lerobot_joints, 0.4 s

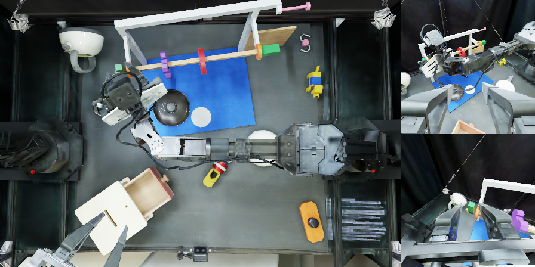R joints -2 42 -38 -79 58 90, 187 186 256, 84 50 -21, 51 -86 -2, 40. L joints -55 3 -11 71 115 -94, -128 149 394, 81 -47 -34, -50 -87 1, 40. Camera 3 -10 870, 6 1 -100, 0 -100 -1
{"right_j1.pos": -1.5, "right_j2.pos": 42.0, "right_j3.pos": -37.9, "right_j4.pos": -78.7, "right_j5.pos": 58.3, "right_j6.pos": 89.7, "right_grip.pos": 63, "left_j1.pos": -54.6, "left_j2.pos": 3.5, "left_j3.pos": -10.6, "left_j4.pos": 71.1, "left_j5.pos": 115.3, "left_j6.pos": -93.6, "left_grip.pos": 64}

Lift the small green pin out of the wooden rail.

{"right_j1.pos": -2.0, "right_j2.pos": 42.3, "right_j3.pos": -38.0, "right_j4.pos": -78.3, "right_j5.pos": 58.6, "right_j6.pos": 89.4, "right_grip.pos": 62, "left_j1.pos": -54.6, "left_j2.pos": 3.5, "left_j3.pos": -10.6, "left_j4.pos": 71.1, "left_j5.pos": 115.3, "left_j6.pos": -93.6, "left_grip.pos": 64}
